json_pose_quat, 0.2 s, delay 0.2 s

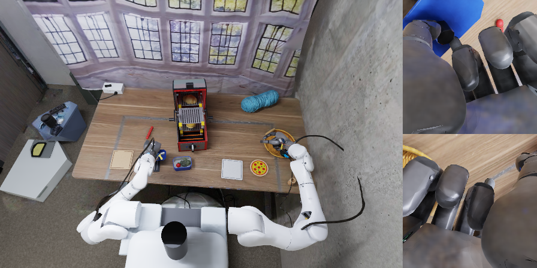R 522 -406 174, 11 73 -67, -70 53 47, 37, tips -46 -142 236, -44 -188 237, -15 -137 142, 7 -135 145, 23 -142 130. L 439 213 99, 7 16 -98, 98 18 10, 15, tips -34 152 228, -35 179 230, -12 139 145, 10 140 147, 28 145 133. Camera -161 -49 1350, 52 0 -86, 4 -100 2
{"right": {"position": [0.522, -0.406, 0.174], "rotation": [0.200, -0.331, 0.852, 0.353], "gripper": 0.037, "thumb": [-0.046, -0.142, 0.236], "index": [-0.044, -0.188, 0.237], "middle": [-0.015, -0.137, 0.142], "ring": [0.007, -0.135, 0.145], "little": [0.023, -0.142, 0.130]}, "left": {"position": [0.439, 0.213, 0.099], "rotation": [0.023, -0.633, -0.769, -0.086], "gripper": 0.015, "thumb": [-0.034, 0.152, 0.228], "index": [-0.035, 0.179, 0.230], "middle": [-0.012, 0.139, 0.145], "ring": [0.010, 0.140, 0.147], "little": [0.028, 0.145, 0.133]}}

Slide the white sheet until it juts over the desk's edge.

{"right": {"position": [0.494, -0.358, 0.170], "rotation": [0.200, -0.211, 0.838, 0.461], "gripper": 0.044, "thumb": [-0.047, -0.141, 0.237], "index": [-0.045, -0.190, 0.238]}, "left": {"position": [0.436, 0.192, 0.098], "rotation": [0.018, -0.632, -0.770, -0.089], "gripper": 0.000}}
